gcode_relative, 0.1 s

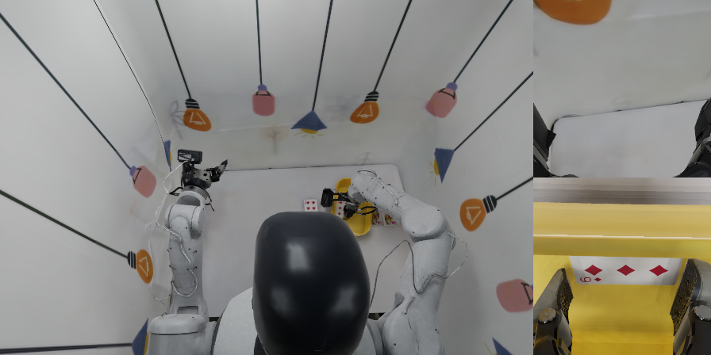R 487 -280 11, 2 7 -100, 97 -24 0, 84. L 556 246 339, 95 -14 -26, -14 -99 2, 120. Camera 15 35 1258, 45 1 -89, -2 -100 -2

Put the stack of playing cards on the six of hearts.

T1 G91 G1 X0.0 Y-0.9 Z-0.9 A0.0 B0.0 C0.0 S78.4
